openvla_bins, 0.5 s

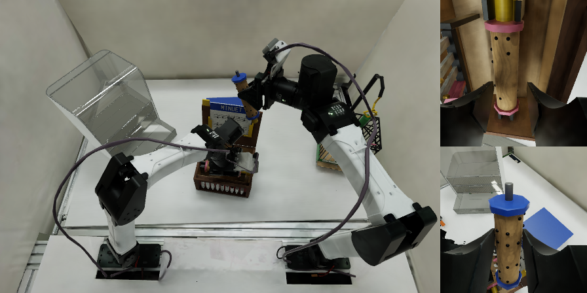R 68 -152 652, -81 -39 45, 58 -67 46, 34. L 6 74 859, 32 40 86, -15 92 -37, 43. Camera 882, -1 -50 -87

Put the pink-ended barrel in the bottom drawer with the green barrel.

128 128 128 128 128 128 0 128 139 144 126 126 131 122
